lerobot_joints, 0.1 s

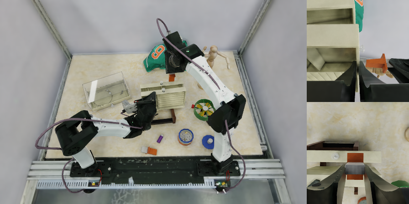R joints 31 110 120 -63 15 20, 415 -95 248, 61 9 -79, 12 -99 -2, 28. L joints -59 96 43 34 -58 -108, 331 4 164, 98 1 -18, 18 3 98, 4. Camera -165 -23 952, 50 2 -87, 0 -100 -3
{"right_j1.pos": 31.2, "right_j2.pos": 110.2, "right_j3.pos": 120.1, "right_j4.pos": -63.3, "right_j5.pos": 14.5, "right_j6.pos": 19.8, "right_grip.pos": 33, "left_j1.pos": -59.1, "left_j2.pos": 96.1, "left_j3.pos": 42.9, "left_j4.pos": 34.2, "left_j5.pos": -58.3, "left_j6.pos": -107.9, "left_grip.pos": 4}

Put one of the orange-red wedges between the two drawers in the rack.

{"right_j1.pos": 31.9, "right_j2.pos": 113.0, "right_j3.pos": 123.3, "right_j4.pos": -67.6, "right_j5.pos": 15.5, "right_j6.pos": 20.9, "right_grip.pos": 0, "left_j1.pos": -59.1, "left_j2.pos": 96.3, "left_j3.pos": 43.0, "left_j4.pos": 33.8, "left_j5.pos": -57.8, "left_j6.pos": -108.0, "left_grip.pos": 0}
